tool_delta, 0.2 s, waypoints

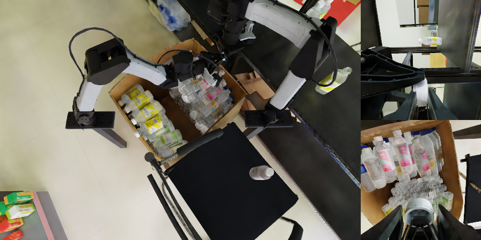R 181 651 503, 2 100 -1, 44 -2 -90, 42. L 168 661 495, 90 3 43, -2 100 -2, 14. Camera 829, 0 94 33, 100 0 0

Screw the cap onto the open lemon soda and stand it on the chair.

R500500500500500500517 L501499499501500501497
